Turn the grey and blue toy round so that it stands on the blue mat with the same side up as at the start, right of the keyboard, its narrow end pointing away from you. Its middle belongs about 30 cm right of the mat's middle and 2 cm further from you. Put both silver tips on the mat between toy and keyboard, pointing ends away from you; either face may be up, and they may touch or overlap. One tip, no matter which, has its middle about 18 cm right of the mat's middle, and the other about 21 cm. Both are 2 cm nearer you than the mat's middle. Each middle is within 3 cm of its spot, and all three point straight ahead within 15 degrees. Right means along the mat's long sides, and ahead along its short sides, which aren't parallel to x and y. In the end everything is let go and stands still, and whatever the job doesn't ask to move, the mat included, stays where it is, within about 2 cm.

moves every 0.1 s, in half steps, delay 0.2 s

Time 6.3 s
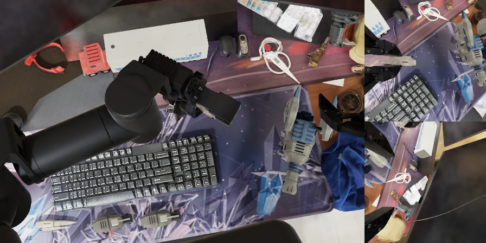C578 R583723319464558573590501543108e599711197 L516750310526597500445515418022e430682261

L582500417499568503490
L578518422499566503490
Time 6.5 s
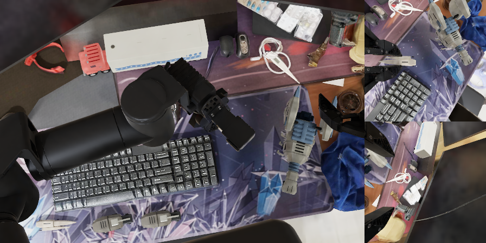C578 R583723319464558573590501543108e599711197 L525749300525596493425515435022e434682263

L576534426501562502490
L545558456501538502490
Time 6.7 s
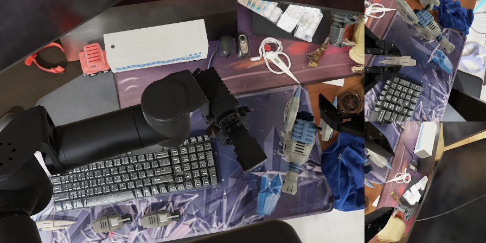C578 R583723319464558573590501543108e599711197 L534750291523597487411515456022e440681266

L523572480501518502490
L503562493
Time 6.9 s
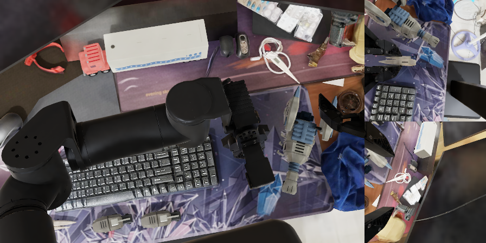C578 R583723319464558573590501543108e599711197 L540753285520597483405515472022e447682268

L501540494
L500518500
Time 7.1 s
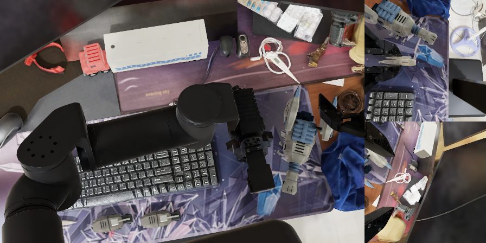C578 R583723319464558573590501543108e599711197 L543761283518597483403515480022e451684267

L499506498
hold
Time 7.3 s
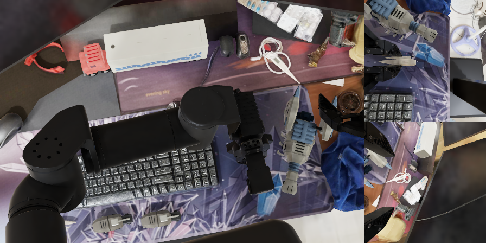C578 R583723319464558573590501543108e599711197 L543764283518597483403514480022e452685267

hold
hold
